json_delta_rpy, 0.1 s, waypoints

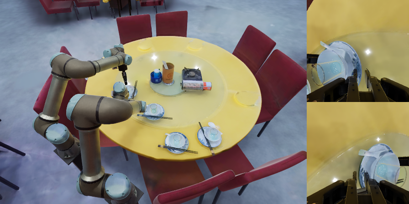R 535 199 76, 40 30 -87, 69 52 50, 19. L 661 323 74, -31 -39 -87, 54 68 -50, 19. Camera -96 -548 1127, 52 40 -76, 59 -80 -1

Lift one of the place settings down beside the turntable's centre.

{"right": {"position": {"x": 1.1, "y": 0.7, "z": -3.1}, "rotation": {"roll": 0.0, "pitch": 0.0, "yaw": 0.3}}, "left": {"position": {"x": -0.4, "y": -1.7, "z": -1.6}, "rotation": {"roll": -0.1, "pitch": -0.6, "yaw": -0.1}, "grip": 0.23}}
